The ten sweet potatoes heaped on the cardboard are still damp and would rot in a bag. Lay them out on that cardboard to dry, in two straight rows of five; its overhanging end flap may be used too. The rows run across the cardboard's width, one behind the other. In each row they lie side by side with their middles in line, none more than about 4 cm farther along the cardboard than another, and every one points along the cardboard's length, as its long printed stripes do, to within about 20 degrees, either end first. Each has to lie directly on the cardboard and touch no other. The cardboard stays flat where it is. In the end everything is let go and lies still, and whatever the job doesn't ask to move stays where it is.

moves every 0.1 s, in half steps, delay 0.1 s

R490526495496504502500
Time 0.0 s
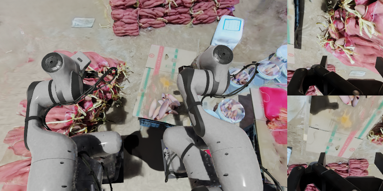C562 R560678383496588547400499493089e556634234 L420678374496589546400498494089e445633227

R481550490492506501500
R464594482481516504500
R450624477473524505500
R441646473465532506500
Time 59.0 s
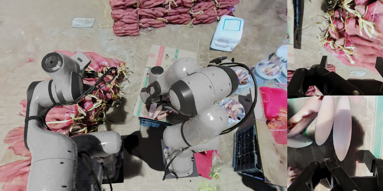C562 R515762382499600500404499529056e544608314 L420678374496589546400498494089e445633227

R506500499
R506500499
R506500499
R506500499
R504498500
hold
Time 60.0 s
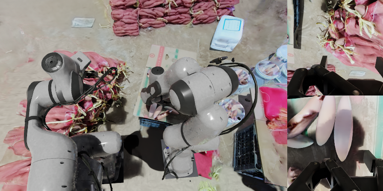C562 R516762382500600501404500529057e545609316 L420678374496589546400498494089e445633227

R509578513498502500507
R505598511
R497600508496504504500
R489594509494504503500
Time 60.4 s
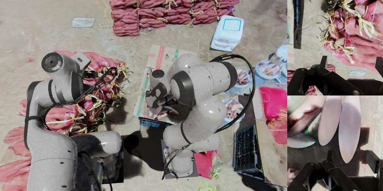C562 R519770383501600502404500529065e546611324 L420678374496589546400498494089e445633227

R487574509
R487558511
R491538513
R495524512
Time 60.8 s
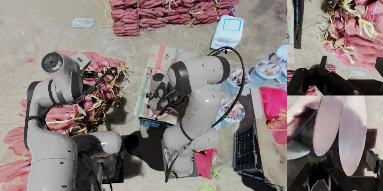C562 R518780382499600500404499530065e546617336 L420678374496589546400498494089e445633227

R497514512
R499510510
R499510510500500498460
R499512508500500498460
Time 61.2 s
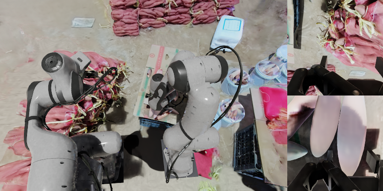C562 R517781383499600500404499530063e546618338 L420678374496589546400498494089e445633227

R497512506500500498460
R498510504500500500460
R498506504500502500460
R500506504500502500460
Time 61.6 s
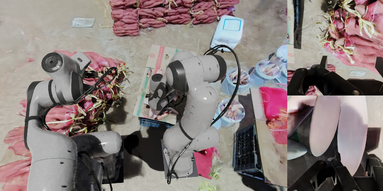C562 R517782383500600500404500529041e545619339 L420678374496589546400498494089e445633227

R500506504500502500460
R500506504500500500460
R500504504
R500504504
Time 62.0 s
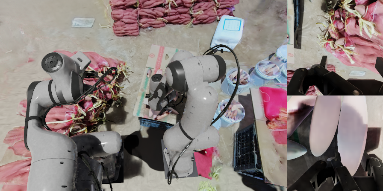C562 R517782383500600500404500530041e545619339 L420678374496589546400498494089e445633227

R502504504
R502504504
R502476504
R502450504
R493406525
R493368544500496498490
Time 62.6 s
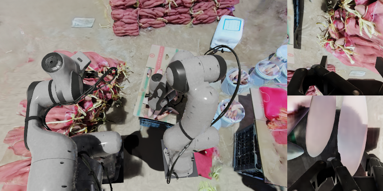C562 R515780384498600501405498531041e545618337 L420678374496589546400498494089e445633227

R487370581501490494490
R478388608503486492490
R468434627501486492490
R457474636498486496490
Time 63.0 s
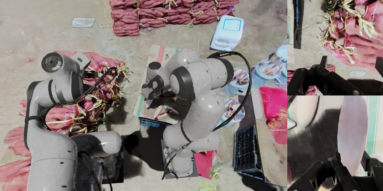C562 R511764398499600504404498529041e547614330 L420678374496589546400498494089e445633227

R456518630496486498490
R457550622494488497490
R466576589492492497490
R475588562492496497490
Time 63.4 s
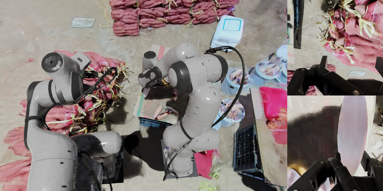C562 R505764417499600506403497523041e546619340 L420678374496589546400498494089e445633227

R486580533492498495490
R492564517494498497490
R495540512
R495524510
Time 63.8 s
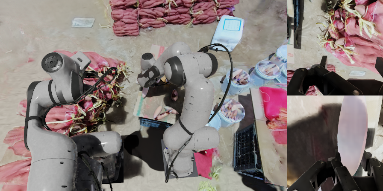C562 R503777422500600503403499522041e544628351 L420678374496589546400498494089e445633227

R497514508
R497512506
R497510506
R498512504
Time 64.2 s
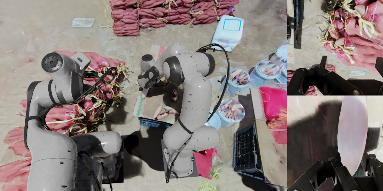C562 R503781422500600502402499522041e544632354 L420678374496589546400498494089e445633227

R497512506
R499510506
R501508506
R503508506
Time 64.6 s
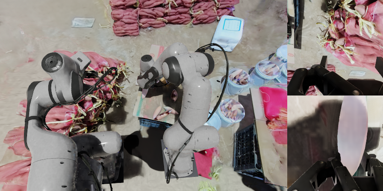C562 R502782422500600502402500522041e543632354 L420678374496589546400498494089e445633227

R503508506
R503508506
R503508506
R503508506
R503508506502498500520
R503508506502498500520
R503508506502498500520
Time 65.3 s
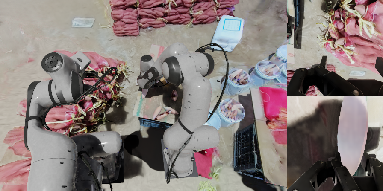C562 R502782422500600503402500522044e543632355 L420678374496589546400498494089e445633227

R502506504500500500513
hold
R496494502
R496492500
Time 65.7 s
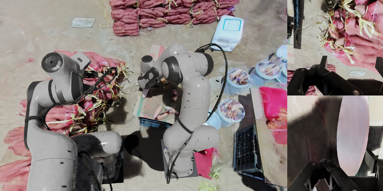C562 R503784423500600503402499522061e543633356 L420678374496589546400498494089e445633227

R498494498
R500494496
R503496494
R503496494
R503496494
R503466492
R503434490
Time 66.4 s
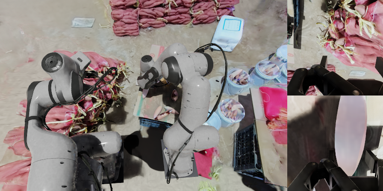C562 R502783424500600504402499522061e543632355 L420678374496589546400498494089e445633227

R517398458498506500500
R533370421496512500500
R558378373496520500500
R578394337494524499500
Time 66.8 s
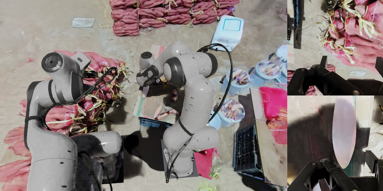C562 R501772421499600504404498526061e544625347 L420678374496589546400498494089e445633227

R591422313494528499500
R596440303496532498500
R595456311498530498500
R590464323502526498500
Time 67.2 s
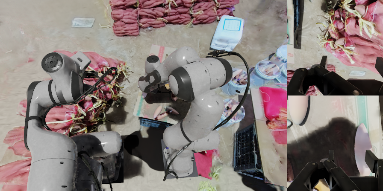C562 R509762401499600500408500539061e546613329 L420678374496589546400498494089e445633227

R581476350504520498500
R572486373508514499500
R549502415508506499500
R532516449508500501500
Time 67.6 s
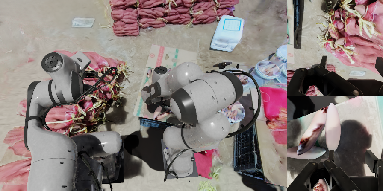C562 R521759375500600497415502552061e544607306 L420678374496589546400498494089e445633227

R518514478508498501500
R509510493506498503500
R504506500
R502502502
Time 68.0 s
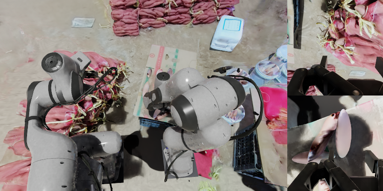C562 R524761370501600499415502553061e544606302 L420678374496589546400498494089e445633227

hold
hold
hold
hold
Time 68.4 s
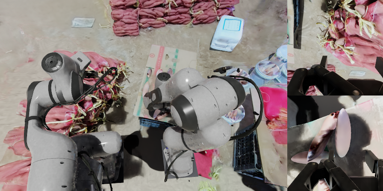C562 R524761370500600500415500552061e544606302 L420678374496589546400498494089e445633227

hold
hold
hold
hold
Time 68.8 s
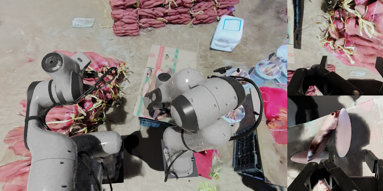C562 R524761370500600500414500552061e544606302 L420678374496589546400498494089e445633227

R502526504500500500495
R505554509500500500495
R507582507
R506600505
R498600502494506503500
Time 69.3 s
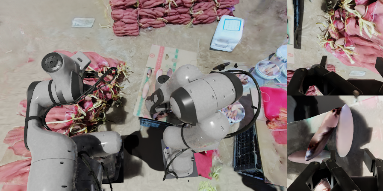C562 R525765371501600503413499550055e544607307 L420678374496589546400498494089e445633227

R494594503493506505500
R493576507494506503500
R491560509496506500500
R491540511
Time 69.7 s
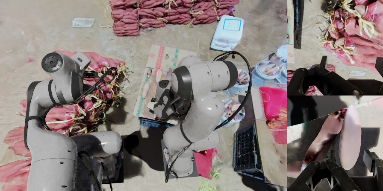C562 R526778370499600501414498550055e548613328 L420678374496589546400498494089e445633227

R493524509
R497514510
R501508508
R503508508500502498460
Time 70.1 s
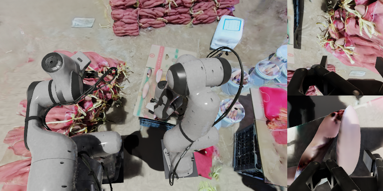C562 R525781370499600501414499551055e545615333 L420678374496589546400498494089e445633227

R503508506498502498460
R502508504498502498460
R500508504498502500460
R500506504500502500462
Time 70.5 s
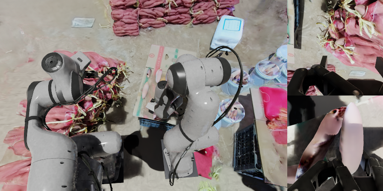C562 R525781371500600501414499551038e545615333 L420678374496589546400498494089e445633227

R501504506500500500462
R501504506500500500462
R501504506
R501504506
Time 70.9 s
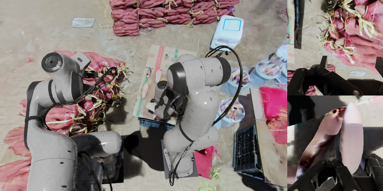C562 R525781371500600501414499552038e546615333 L420678374496589546400498494089e445633227

R501504506
R501476506
R501448506
R500408534500494498490
R512372558500486496490
R520378599501474492490e489456382
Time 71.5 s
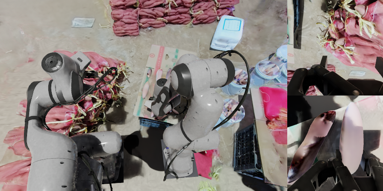C562 R521777374496600500415497553038e548614330 L420678374496589546400498494089e445633227

R516396628501466492490e498478439
R508436648499462494490
R501474657496462498490
R498518647494464499490
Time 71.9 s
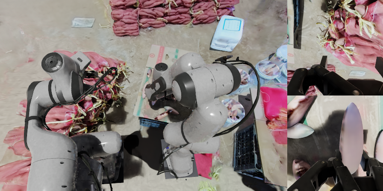C562 R521762394500600504408498540038e548611322 L420678374496589546400498494089e445633227

R495550636492470501490
R495578600490478503490
R496592572490484501490
R496586538490488501490
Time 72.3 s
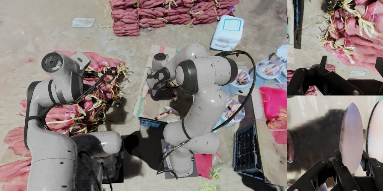C562 R521767413499600504404498528038e553618337 L420678374496589546400498494089e445633227

R494572519494492499490
R493548511
R495532508
R497520508
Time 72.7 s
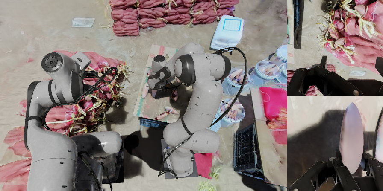C562 R520779415499600500403499525038e555626349 L420678374496589546400498494089e445633227

R499516506
R499514506
R500516504
R500514504
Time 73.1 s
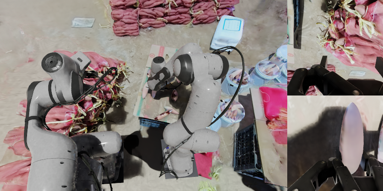C562 R520781416500600500403500524038e554627351 L420678374496589546400498494089e445633227

R499514506
R501514506
R501514506
R503514506
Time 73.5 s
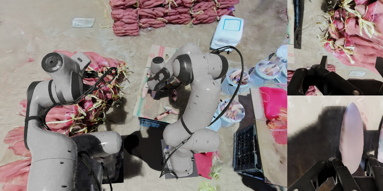C562 R520781416500600500403500524038e554627351 L420678374496589546400498494089e445633227

R501514506
R501514506
R501512506
R501512506500500502520
R501514506500500502520
R501514506500500502520
R502510504500500502513
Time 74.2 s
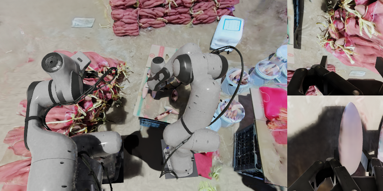C562 R520781416500600500403500524045e554628351 L420678374496589546400498494089e445633227

R500504502
hold
R500492500
R500492498
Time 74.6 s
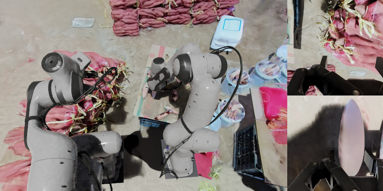C562 R520784416499600500403499525058e554629353 L420678374496589546400498494089e445633227

R500492498
R500492496
R502492496
R502492496
R502464496
R503438494
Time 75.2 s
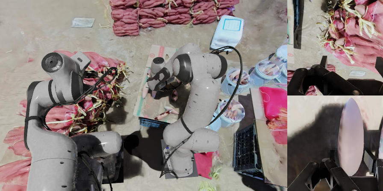C562 R520783417499600500403499524058e554629352 L420678374496589546400498494089e445633227

R510400461498514496500
R523374422495530489500
R538380371494554481500
R546392336493574475500
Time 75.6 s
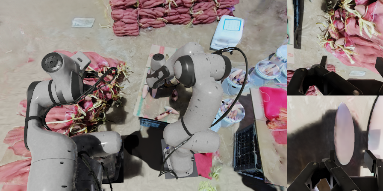C562 R519771415500600501405500531058e553622343 L420678374496589546400498494089e445633227

R553420309493590471500
R554438299495598469500
R552456302497594470500
R550464312497586472500
